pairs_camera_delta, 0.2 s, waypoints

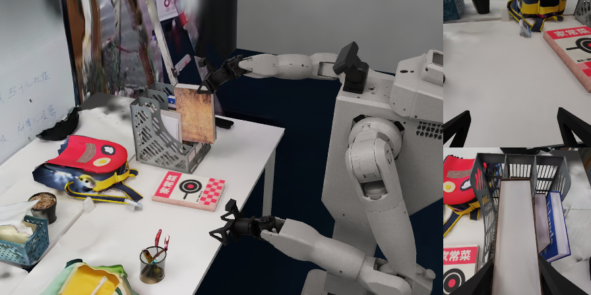R -88 -248 2107, -74 38 55, 30 -55 78, 42. L -13 283 1801, -83 6 56, 46 -48 74, 89. Base. Camera 1360, 0 -83 -56

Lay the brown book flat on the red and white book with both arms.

R: position x=+18 y=-11 z=-6 rotation rx=+0.4 ry=+1.2 rz=+1.0 grip=-42 | L: position x=+1 y=-6 z=+3 rotation rx=-0.8 ry=+3.8 rz=+0.2 grip=-6 | base forward=+0 left=+0 turn_left=+0.0
